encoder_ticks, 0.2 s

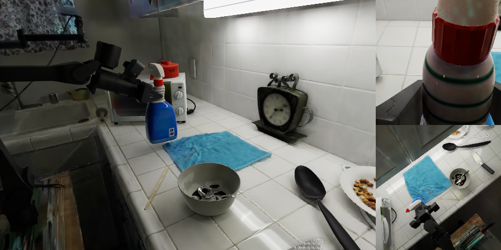R joints 0 82 75 -18 0 0, 452 3 202, 91 1 -42, 1 -100 -1, 37. Camera 180 -682 388, 45 80 -38, 86 -51 -5
2052,2979,2901,1846,2046,2052,37

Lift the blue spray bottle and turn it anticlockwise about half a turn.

2057,2971,2894,1845,2014,2036,0
